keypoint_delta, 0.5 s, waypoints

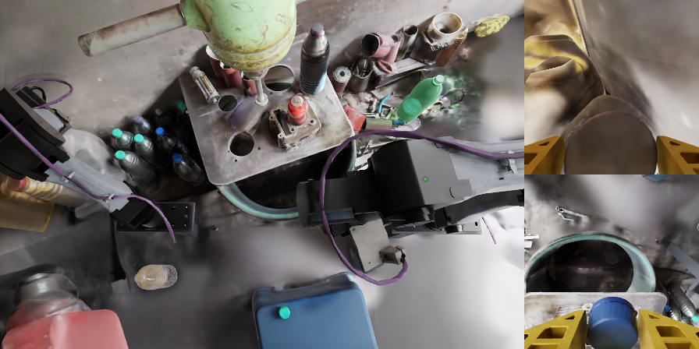R 81 562 90, -17 99 1, -88 -14 -44, 29. L -713 767 379, -73 65 18, 23 -1 97, 55. Camera 812, -9 95 29, 100 9 0

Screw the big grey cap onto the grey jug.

R500500500491499495509502505 L492504503511515485517514505
